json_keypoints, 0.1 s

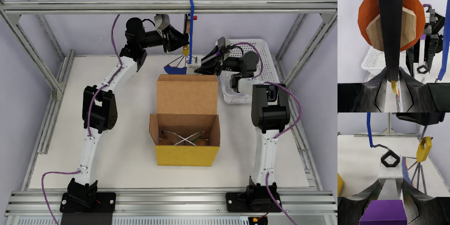R 485 -109 226, 6 100 8, 100 -7 4, 34. L 540 -59 319, 12 -99 12, -98 -13 -12, 18. Camera -167 1 954, 51 1 -86, 0 -100 -1
{"right": {"points": [477.1, -228.0, 216.6, 457.7, -106.9, 224.9, 511.5, -110.4, 226.8]}, "left": {"points": [526.1, 59.5, 304.0, 521.4, -61.3, 316.2, 558.8, -56.3, 320.9]}}

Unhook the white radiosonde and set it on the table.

{"right": {"points": [473.8, -234.4, 200.2, 474.8, -114.2, 208.6, 494.7, -116.1, 208.5]}, "left": {"points": [526.1, 59.5, 303.9, 530.3, -60.1, 317.3, 550.0, -57.5, 319.7]}}
